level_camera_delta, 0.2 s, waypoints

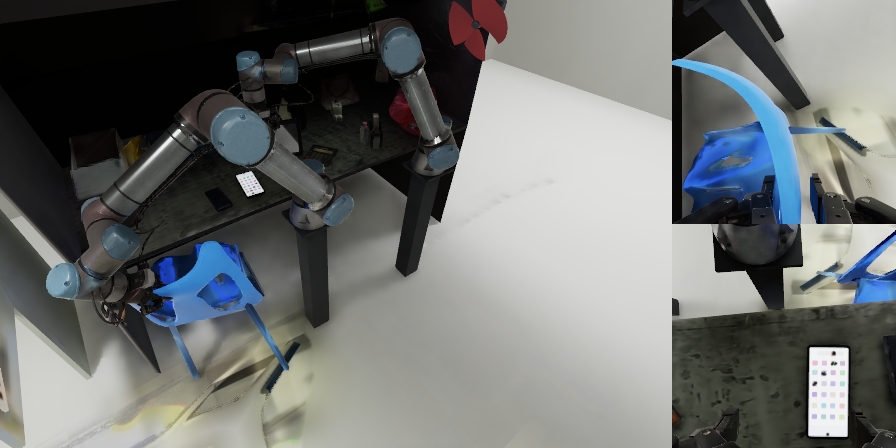R -283 717 1203, 0 100 0, -88 0 -47, 88. L -503 878 622, 28 83 48, 27 41 -87, 31. Camera 917, 0 69 72, 100 0 0

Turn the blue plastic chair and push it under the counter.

R500500500 L485500522500500500490
